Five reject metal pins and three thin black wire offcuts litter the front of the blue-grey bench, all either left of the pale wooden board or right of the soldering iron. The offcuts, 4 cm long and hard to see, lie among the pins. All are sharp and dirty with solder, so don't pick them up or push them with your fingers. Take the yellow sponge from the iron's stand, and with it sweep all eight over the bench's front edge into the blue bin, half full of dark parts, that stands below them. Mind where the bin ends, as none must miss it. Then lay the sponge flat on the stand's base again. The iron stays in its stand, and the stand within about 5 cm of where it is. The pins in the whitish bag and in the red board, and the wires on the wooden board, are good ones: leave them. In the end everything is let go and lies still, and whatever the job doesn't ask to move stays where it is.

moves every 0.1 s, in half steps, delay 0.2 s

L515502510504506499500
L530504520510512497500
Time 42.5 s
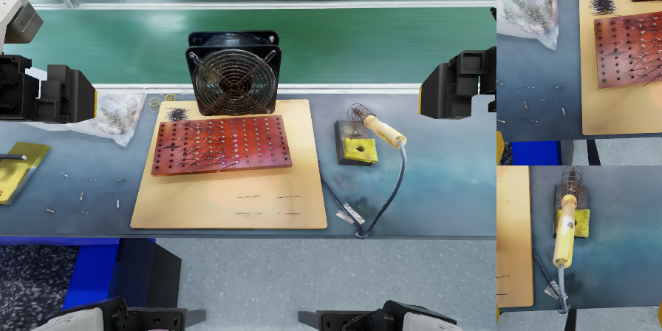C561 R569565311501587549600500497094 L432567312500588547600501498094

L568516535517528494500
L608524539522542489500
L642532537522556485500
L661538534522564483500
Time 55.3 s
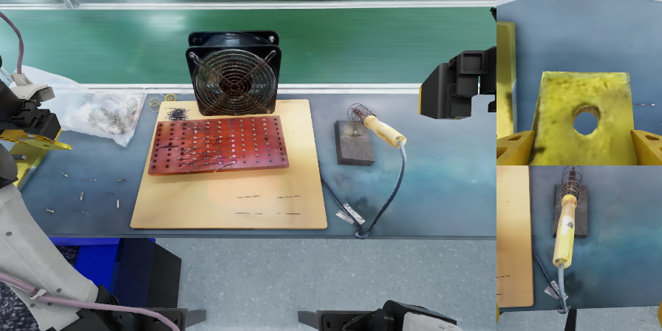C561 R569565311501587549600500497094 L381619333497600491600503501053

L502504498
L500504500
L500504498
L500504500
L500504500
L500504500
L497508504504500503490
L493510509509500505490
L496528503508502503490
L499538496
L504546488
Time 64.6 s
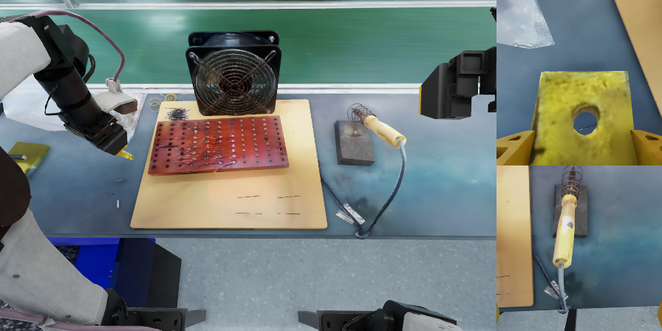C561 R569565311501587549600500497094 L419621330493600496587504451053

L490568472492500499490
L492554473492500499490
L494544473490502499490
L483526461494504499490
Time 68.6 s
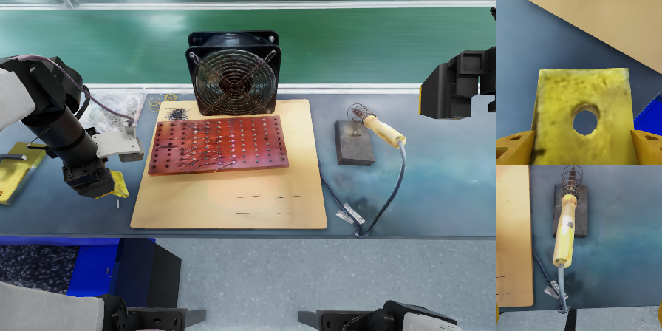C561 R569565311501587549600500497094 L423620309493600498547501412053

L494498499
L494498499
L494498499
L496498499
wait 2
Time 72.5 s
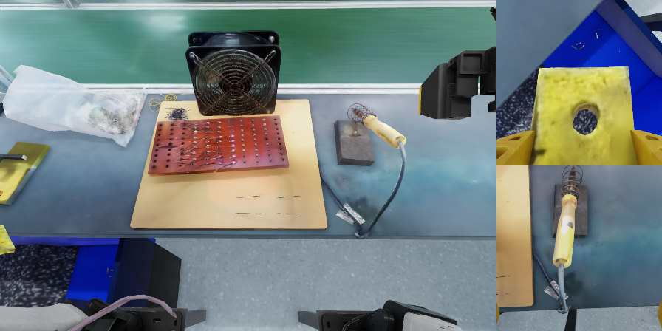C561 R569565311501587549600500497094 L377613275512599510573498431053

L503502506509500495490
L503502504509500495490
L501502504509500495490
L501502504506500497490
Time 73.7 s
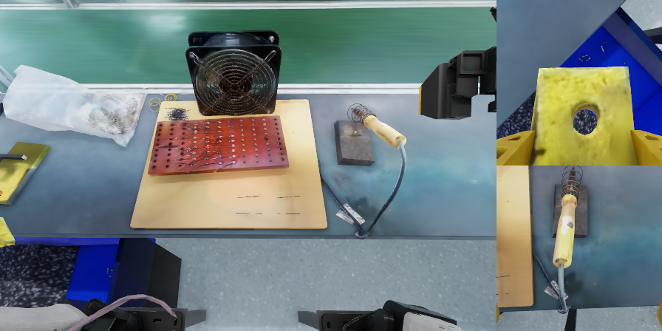C561 R569565311501587549600500497094 L378612277515598516572501431053

L535500513503500494490
L578492533506502489490
L612482551510502487490
L642468567516502486490
L654462571518500484490
L660464572517498480490
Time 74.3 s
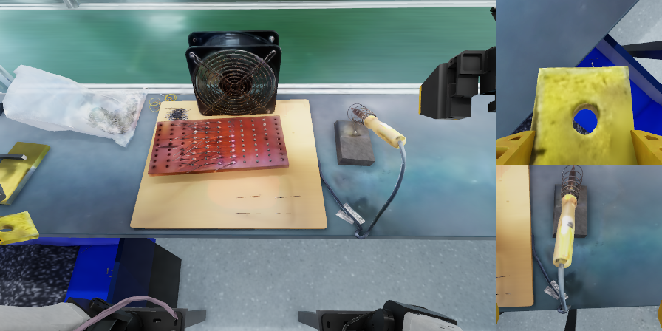C561 R569565311501587549600500497094 L389612282522596517570497428053

L660468572517498478490
L660470570515496476490
L660470572517494476490
L660470572515494476490
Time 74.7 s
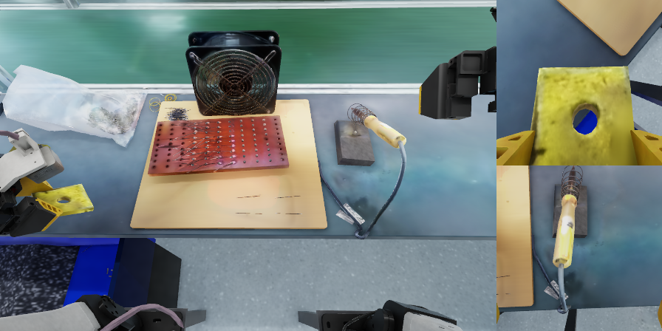C561 R569565311501587549600500497094 L415608294531592523564498423053

L663468566514494474490
L663468562510494471490
L664470556508494471490
L663470552506496471490
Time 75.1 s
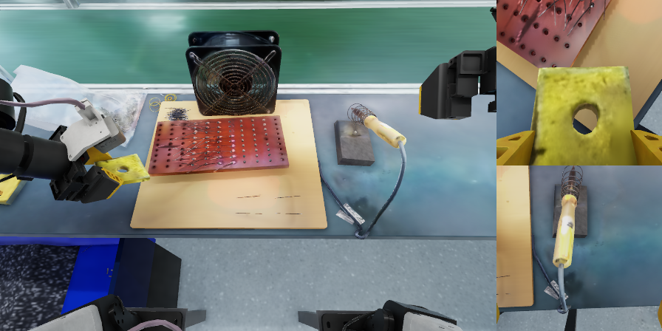C561 R569565311501587549600500497094 L440604308540586531559502419053

L661470548504496470490
L659474547502498470490
L659480547500500472490
L657486547499506474490
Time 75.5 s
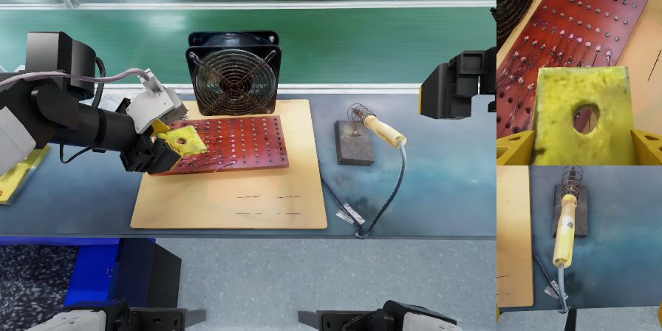C561 R569565311501587549600500497094 L468599320552576538554505416053

L657480551504510472490
L657486551506518471490
L657496545506528471490
L653518535504540470490
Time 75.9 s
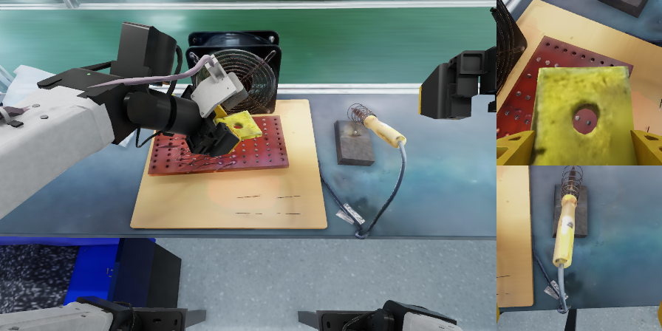C561 R569565311501587549600500497094 L494600329565567536546502411053

L648532526504548468490
L641546519502556468490
L636556512502562468490
L632556512506558471490
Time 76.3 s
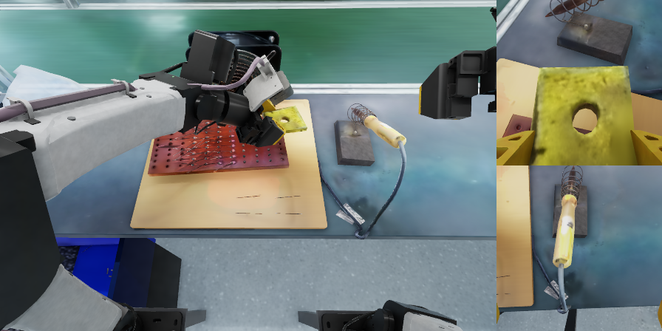C561 R569565311501587549600500497094 L517608337580556522528498404053

L628550509508552471490
L619536502509536479490
L610528494508522485490
L600516489505512491490
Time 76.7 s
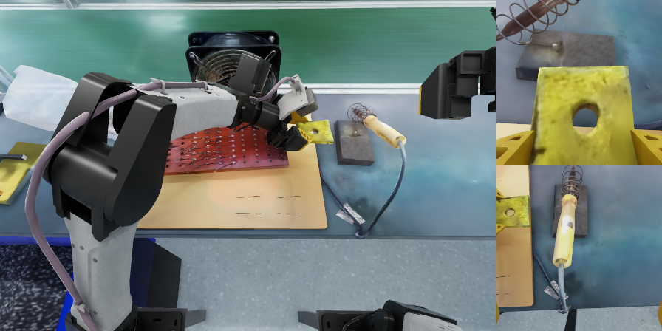C561 R569565311501587549600500497094 L536623340589546500502495400053

L596512489503506494490
L588510490
L584510493
L567510499
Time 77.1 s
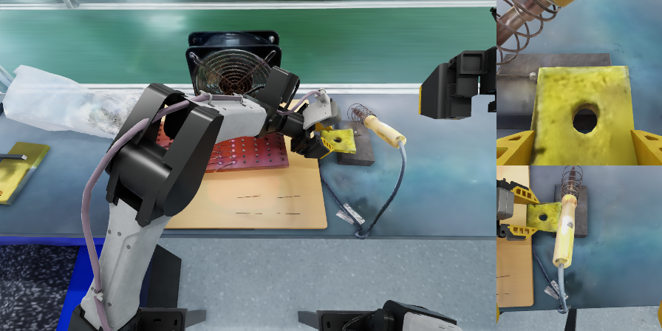C561 R569565311501587549600500497094 L551629338591541493493498400053

L552514503
L538514505
L530512504502496500490
L524504503
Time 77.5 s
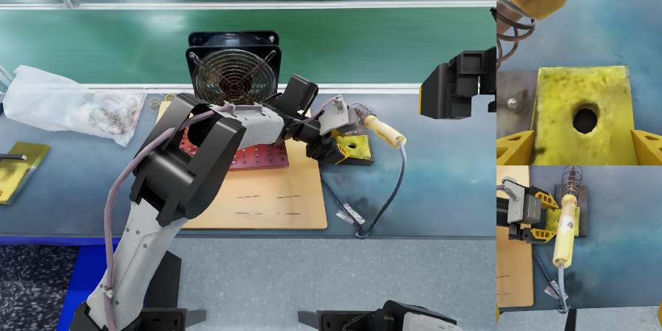C561 R569565311501587549600500497094 L559632337591541492492497400053

L522496503
L520496501
L520496501
L520496501
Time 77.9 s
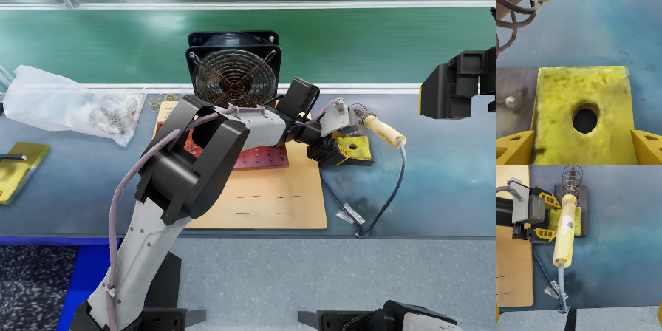C561 R569565311501587549600500497094 L560634337591541492493497400053

L516496500
L510498501
L504498503
hold
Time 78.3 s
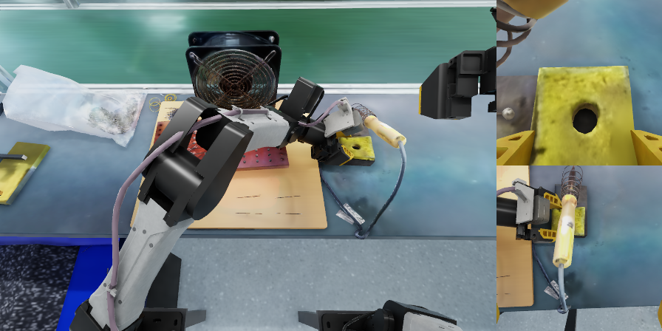C561 R569565311501587549600500497094 L563634337591541493493498400053

hold
hold
hold
L500498500500500500514
hold
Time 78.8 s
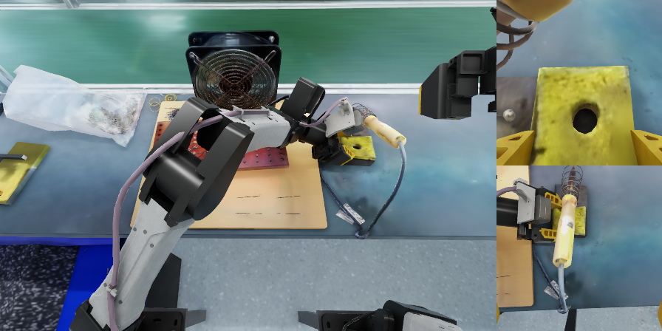C561 R569565311501587549600500497094 L563634337591541494494498400053

L500500500
L500500500500500500493
hold
hold
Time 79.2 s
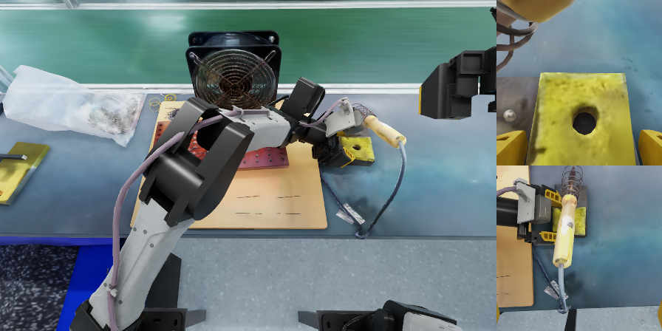C561 R569565311501587549600500497094 L563634337591541494494498400064

L500498500500500500519
L500498500500500500519
L500488500500500500510
L500478500
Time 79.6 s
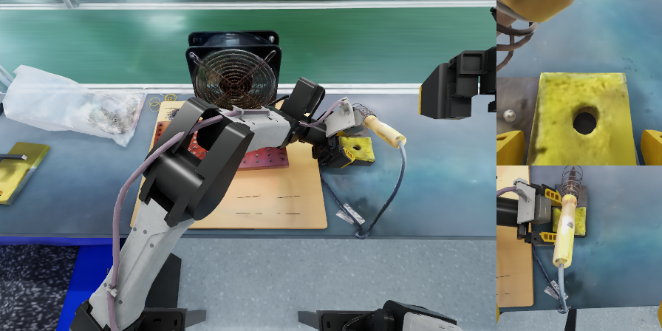C561 R569565311501587549600500497094 L563634337591541494494498400072

L498466500
L494454499
L471438504
L451422508
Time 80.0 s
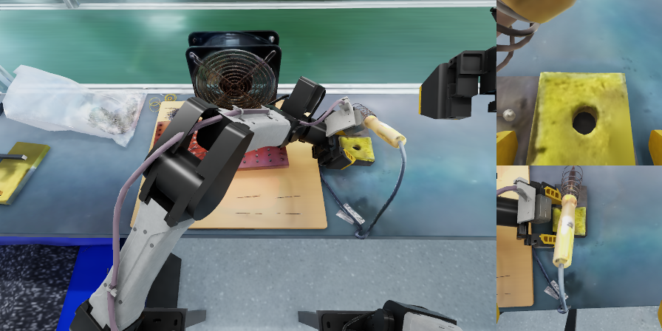C561 R569565311501587549600500497094 L563634337590542493494497400077

L435414505505502495500
L422412510507502493500
L433426505507504493500
L450444497505506495500
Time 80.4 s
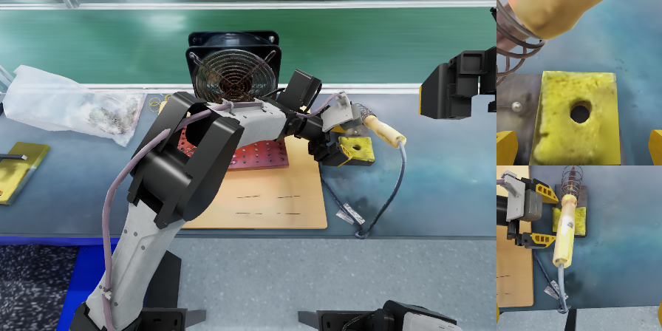C561 R569565311501587549600500497094 L558628338590543493495495400077

L469458488505506495500
L480466485503506494500
L483466488503504494500
L485464492505504495500
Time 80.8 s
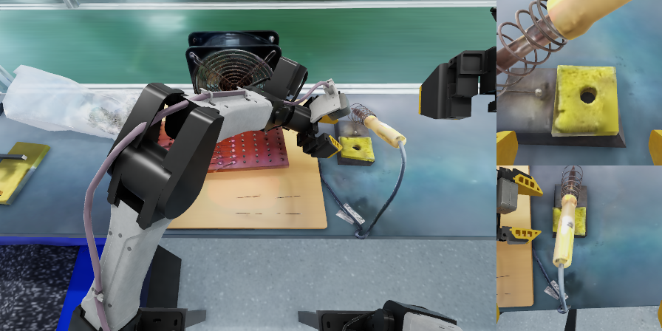C561 R569565311501587549600500497094 L552624339590543494495496400077

L485464492505504495500
L485462492505504495500
L487466494505504495500
L490476497
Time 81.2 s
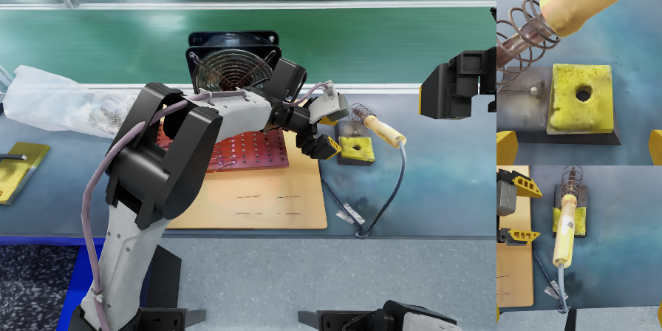C561 R569565311501587549600500497094 L551623338590543493494496400077

L494494497
L499506496
L498510498
L500508500
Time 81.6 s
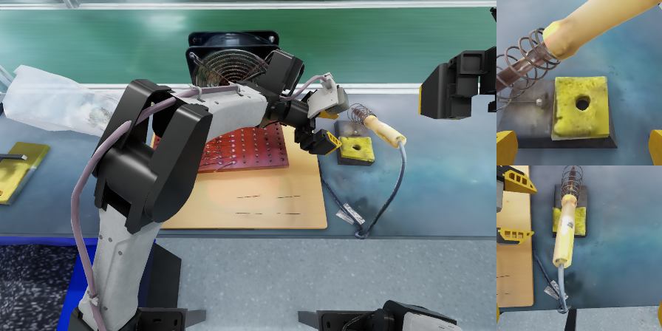C561 R569565311501587549600500497094 L550618338591540493492499400077

L500506500
L500506500
L500506500
L500506500
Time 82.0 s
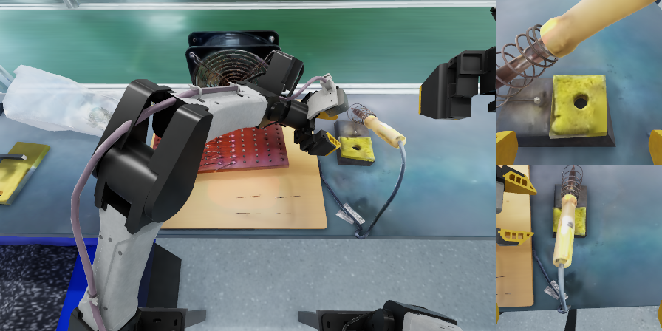C561 R569565311501587549600500497094 L550619338591540492492498400077

L500506500
L500506500
L500506500
L500504500
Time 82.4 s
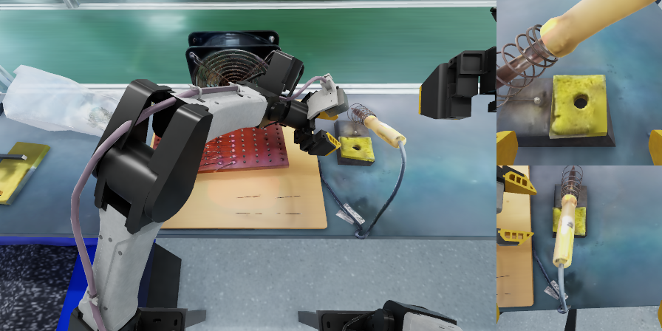C561 R569565311501587549600500497094 L550619338591540492492498400077

L500506500
L500504500
L500504500
L500504500
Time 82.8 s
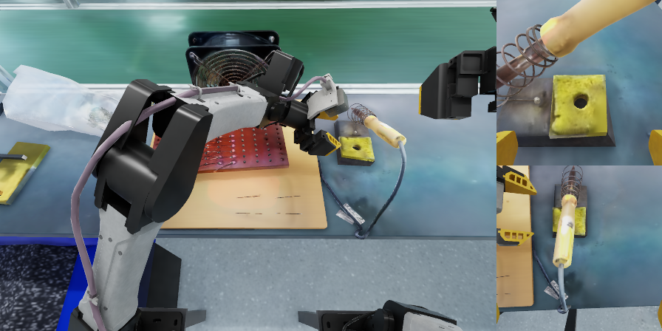C561 R569565311501587549600500497094 L550619338591540492492498400077

L500504500
done
